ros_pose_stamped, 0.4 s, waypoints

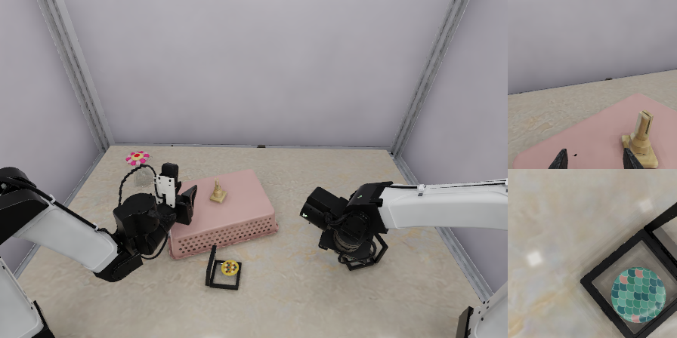R 241 -217 72, 44 -20 -87, -42 -91 0, 61. L 350 175 156, 96 -29 -5, -29 -96 1, 42. Camera -170 11 650, 77 -1 -64, 0 -100 2
right_pose: {position: {x: 0.2414, y: -0.2173, z: 0.0717}, orientation: {x: 0.945, y: -0.206, z: 0.247, w: 0.054}}
right_gripper: {position: 0.0610}
left_pose: {position: {x: 0.3502, y: 0.1748, z: 0.1558}, orientation: {x: 0.718, y: -0.104, z: 0.680, w: 0.104}}
left_gripper: {position: 0.0422}

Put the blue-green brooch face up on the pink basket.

right_pose: {position: {x: 0.2224, y: -0.2393, z: 0.0748}, orientation: {x: 0.910, y: -0.298, z: 0.272, w: 0.093}}
right_gripper: {position: 0.0623}
left_pose: {position: {x: 0.3468, y: 0.1761, z: 0.1604}, orientation: {x: 0.718, y: -0.117, z: 0.677, w: 0.109}}
left_gripper: {position: 0.0425}
